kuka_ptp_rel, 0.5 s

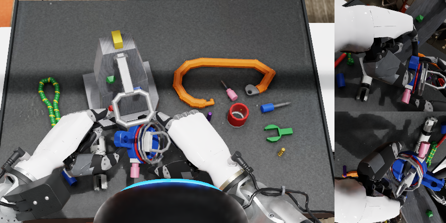R joints -19 -35 46 6 -26 -10 -21, 296 23 91, 19 80 -57, 83 18 53, 83, tips 6 49 185, -4 151 180, -14 82 116, -32 84 115, -51 89 116. L joints 1 30 1 -8 9 -13 -26, 284 63 135, 12 -91 -40, -97 -1 -26, 26, tips -3 -79 182, -12 -123 179, -21 -81 116, -38 -83 114, -56 -87 113. Camera 2 17 861, 42 -3 -91, -1 -100 3

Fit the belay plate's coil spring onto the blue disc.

R: PTP_REL {A1 0.07, A2 -0.09, A3 -0.02, A4 0.04, A5 0.01, A6 -0.07, A7 -0.06}
R: GRIP(88.2)
L: PTP_REL {A1 -0.04, A2 0.06, A3 -0.14, A4 -0.08, A5 -0.02, A6 0.17, A7 0.11}
L: GRIP(0.0)
